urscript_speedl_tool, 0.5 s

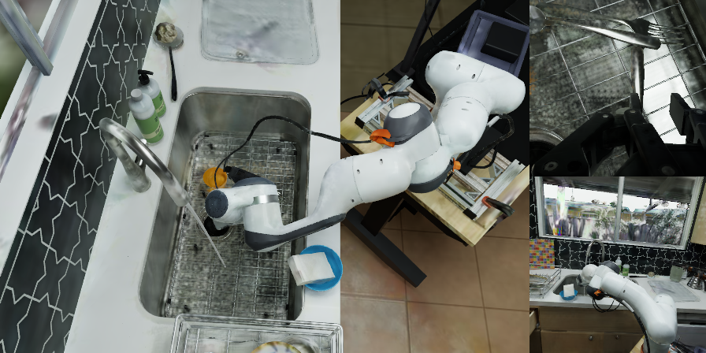R -12 1266 539, 31 89 34, 87 -12 -47, 33. Camera 1346, 0 89 46, 100 0 0

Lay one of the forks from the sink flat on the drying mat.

speedl(in_tool([0.001, 0.000, 0.002, -0.01, 0.00, 0.00]), a=5)
rq_move(161)
